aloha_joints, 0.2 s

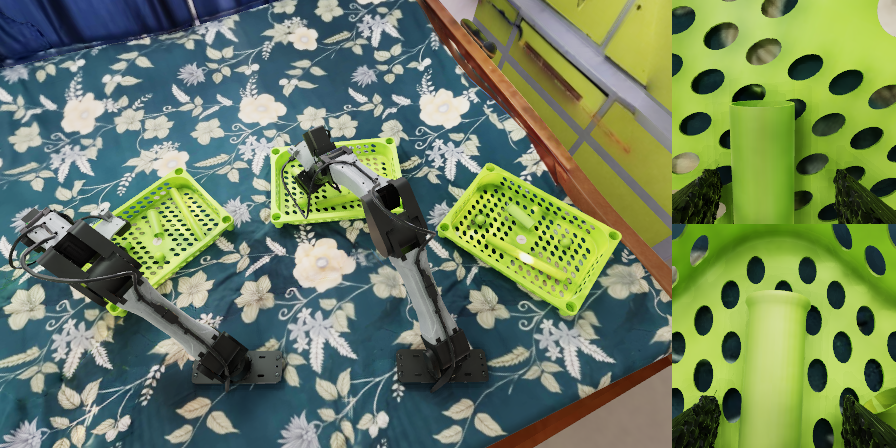R joints 29 142 114 -30 -10 -15, 510 85 21, 37 40 -84, 73 -68 0, 60. L joints 57 130 100 -58 15 82, 278 575 19, 24 -12 -96, -44 -90 0, 59. Camera -154 -15 966, 48 2 -88, 0 -100 -2
[0.991, 2.271, 1.752, -1.013, 0.268, 1.438, 0.62, 0.509, 2.475, 1.989, -0.528, -0.173, -0.269, 0.64]

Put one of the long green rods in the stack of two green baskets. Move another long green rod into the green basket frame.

[0.989, 2.270, 1.750, -0.978, 0.276, 1.426, 0.61, 0.518, 2.476, 1.992, -0.522, -0.167, -0.270, 0.63]
